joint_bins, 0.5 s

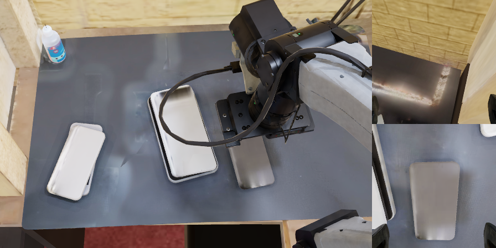R joints 3 74 46 -57 0 11, 213 -219 75, 9 0 -100, -14 -99 -2, 82. L joints 19 51 65 -49 16 10, 271 274 313, 83 -1 -56, 0 -100 2, 98. Camera -5 4 721, 37 -18 -91, -36 -93 4

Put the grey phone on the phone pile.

128 129 127 129 128 128 210 128 128 128 128 128 128 255
